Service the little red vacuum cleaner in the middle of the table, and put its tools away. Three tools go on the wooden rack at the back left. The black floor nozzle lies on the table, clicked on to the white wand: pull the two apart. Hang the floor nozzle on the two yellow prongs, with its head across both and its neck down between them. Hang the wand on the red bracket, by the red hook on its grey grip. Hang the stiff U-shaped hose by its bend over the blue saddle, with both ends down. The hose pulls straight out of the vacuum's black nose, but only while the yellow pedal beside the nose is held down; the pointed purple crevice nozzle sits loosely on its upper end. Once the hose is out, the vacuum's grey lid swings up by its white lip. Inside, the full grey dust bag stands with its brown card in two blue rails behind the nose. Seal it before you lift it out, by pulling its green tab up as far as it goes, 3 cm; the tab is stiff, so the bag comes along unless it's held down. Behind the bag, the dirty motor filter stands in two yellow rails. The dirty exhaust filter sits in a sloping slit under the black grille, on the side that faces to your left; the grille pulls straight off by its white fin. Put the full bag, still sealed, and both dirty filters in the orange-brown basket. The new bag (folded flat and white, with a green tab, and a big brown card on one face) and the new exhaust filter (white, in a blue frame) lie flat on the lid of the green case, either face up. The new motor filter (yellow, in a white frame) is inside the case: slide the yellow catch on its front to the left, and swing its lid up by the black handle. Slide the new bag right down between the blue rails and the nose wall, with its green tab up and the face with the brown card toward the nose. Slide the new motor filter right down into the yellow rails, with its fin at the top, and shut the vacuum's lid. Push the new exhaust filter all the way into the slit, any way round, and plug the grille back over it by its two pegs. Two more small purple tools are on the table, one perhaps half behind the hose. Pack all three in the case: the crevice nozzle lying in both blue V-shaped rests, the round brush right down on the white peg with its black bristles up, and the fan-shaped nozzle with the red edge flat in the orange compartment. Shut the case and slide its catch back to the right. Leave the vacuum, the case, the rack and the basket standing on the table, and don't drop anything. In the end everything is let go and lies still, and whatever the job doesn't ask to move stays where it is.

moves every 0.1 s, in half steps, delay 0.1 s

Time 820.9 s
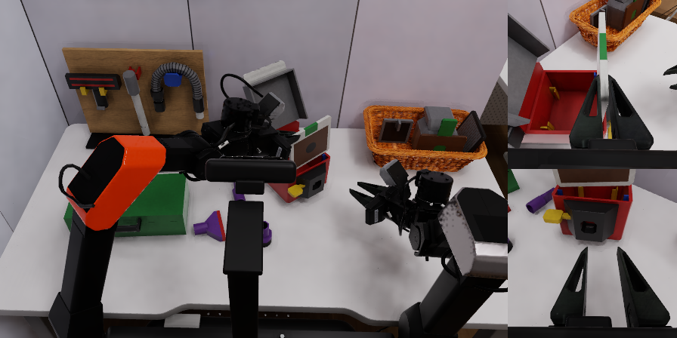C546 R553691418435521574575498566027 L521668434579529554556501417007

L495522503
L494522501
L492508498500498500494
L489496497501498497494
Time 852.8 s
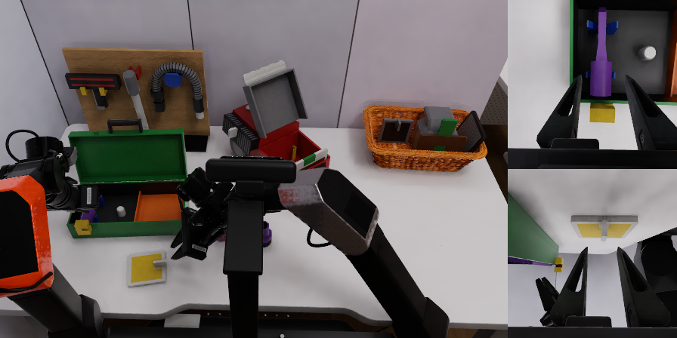C546 R449709387436576492514501401027 L400697413498585553600500505040

R471544492
R477536493
R486522497499498498473
R493510497500498500473
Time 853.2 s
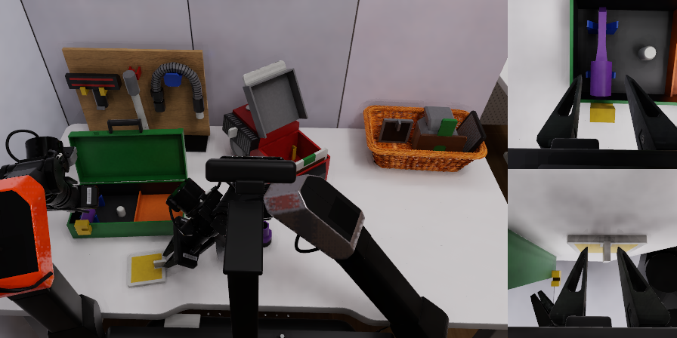C546 R446714386437577491514501401014 L400697413498585553600500505040

R496504498500498500486
R499502498500500500495
R500502496500500500495
R501502497500500500495
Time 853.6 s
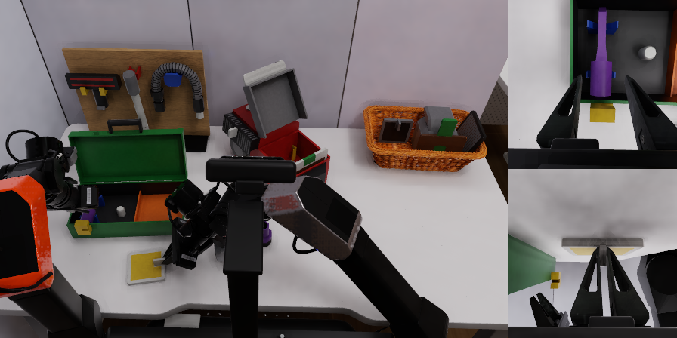C546 R445714386436577491514501401006 L400697413498585553600500505040

R499470498
R501440497499498503495
R499434498
R496434500502500503495
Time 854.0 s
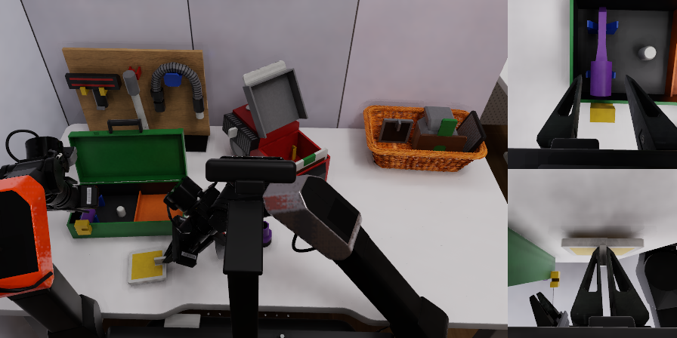C546 R446708386438577490515499401006 L400697413498585553600500505040

R497458499
R494480499
R497494499
hold
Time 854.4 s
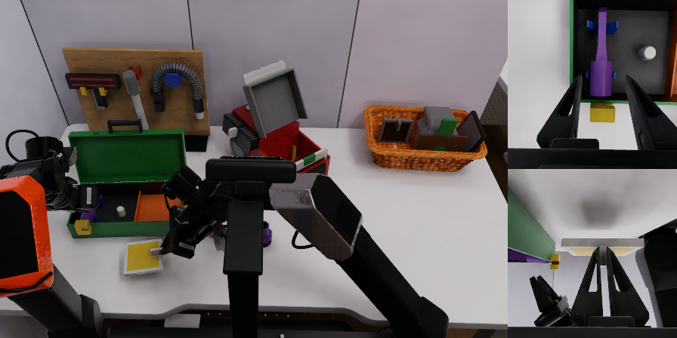C546 R446704386437577491515500401006 L400697413498585553600500505040

hold
hold
R492480529506494510495 L515468491507502500500
R486462558512488519495 L529436482516506499500
R496436592526484526495 L540396473532508502500
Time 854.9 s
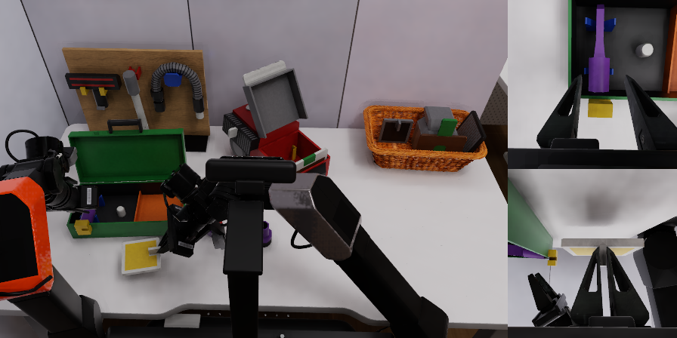C546 R443700388433574489521505402006 L403693411499583555600499504040

R510418614537484529495 L544374465539508502500
R531404610549482526495 L548362460543510501500
R548396604557482523495 L550360459543510501500
R573408598561484514495 L543380464536508501500
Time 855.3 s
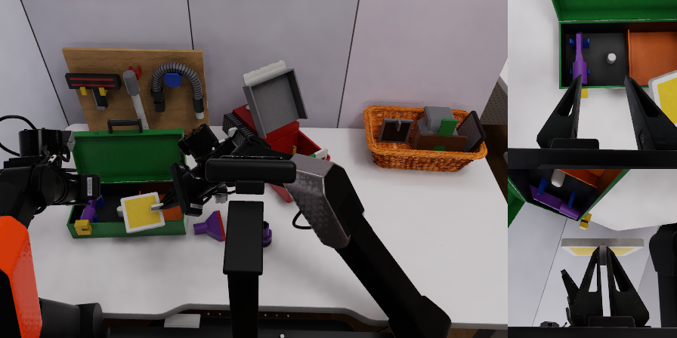C546 R448685409423563500532540414006 L411669404501568573600499500040

R588418596565486507495 L539400469531510500500
R602428585569488497495 L523444481516508499500
R611436572570490492495 L514480492506508499500
R620442560569490486495
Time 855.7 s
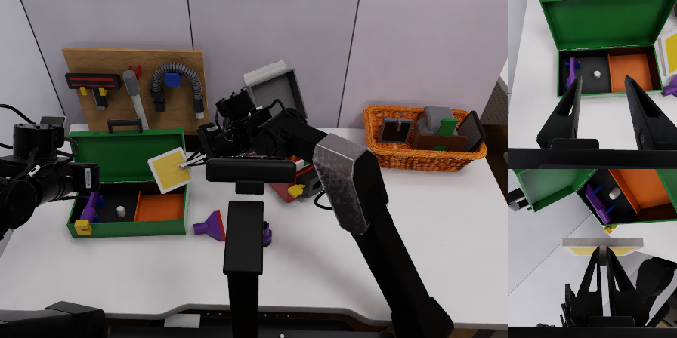C546 R465673426422559521542574448006 L416656400504557582600500495040

R625438554569490483495
R629438545569492478495
R630444535567492475495
R631448522565490469495
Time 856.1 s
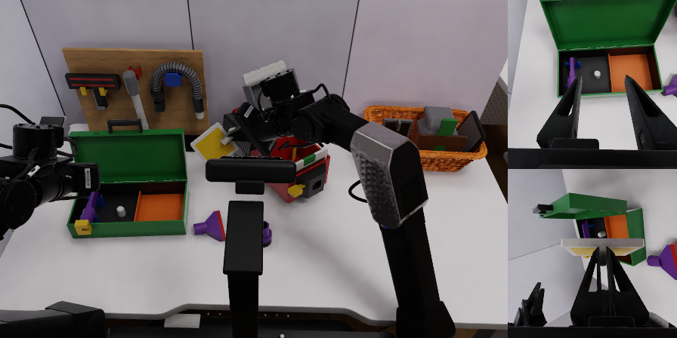C546 R488666436429557542559580492006 L416656400504557582600500495040

R631450518564492467495
R625462512561490462495
R618474509557490460495
R593510520549486453495
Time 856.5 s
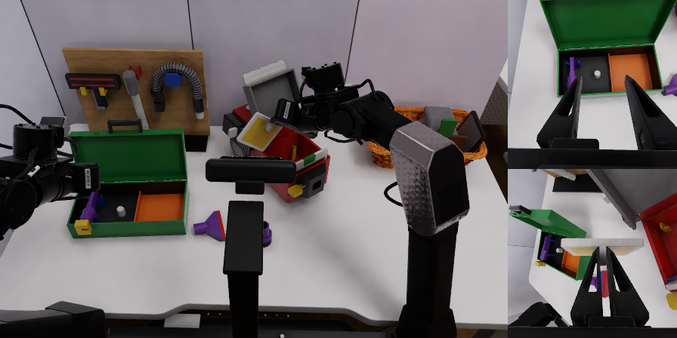C546 R511661440440553560578555530006 L416657400504557582600500495040

R571544534543482448495
R545576545533480444495
R533600553525480442495
R504594552510484459495
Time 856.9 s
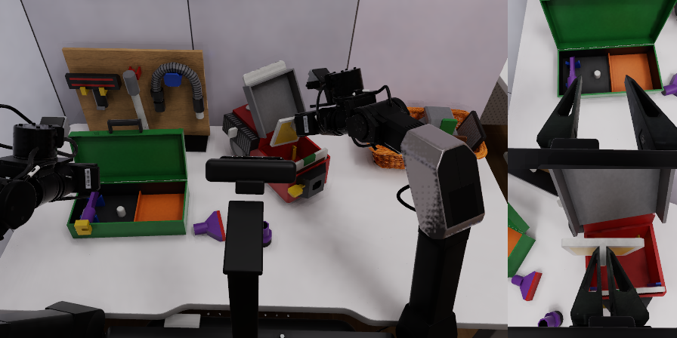C546 R522672449452556567584506555006 L416657400504557582600500495040

R486582549496490474495
R476564545491496485495
R475548544489500490495
R484530527492500495495
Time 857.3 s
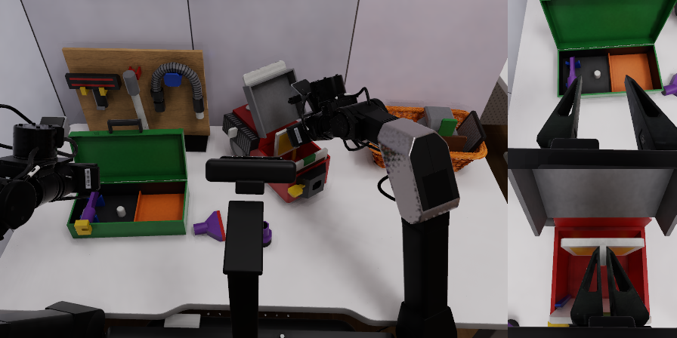C546 R519682456457564564583500556006 L416657400504557582600500495040

R491518512
R499510503
hold
hold
